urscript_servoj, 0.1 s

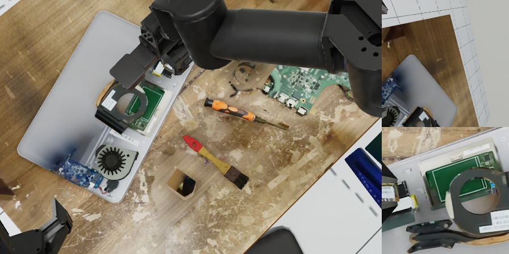R joints -78 -18 104 -63 -6 24 63, 535 -102 24, 0 1 -100, 93 36 0, 24. L joints 21 12 11 -159 23 80 6, 362 237 170, 80 -8 -59, -12 -99 -2, 107. Camera 198 17 944, 21 -10 -97, -43 -90 0
servoj([-1.3570, -0.3188, 1.8067, -1.0999, -0.1063, 0.4223, 1.0962]) # right
rq_move(197) # right
servoj([0.3626, 0.2084, 0.1884, -2.7782, 0.4000, 1.3910, 0.0981]) # left
rq_move(0) # left

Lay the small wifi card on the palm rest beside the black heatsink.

servoj([-1.3540, -0.3163, 1.8089, -1.0982, -0.1035, 0.4215, 1.0953]) # right
rq_move(221) # right
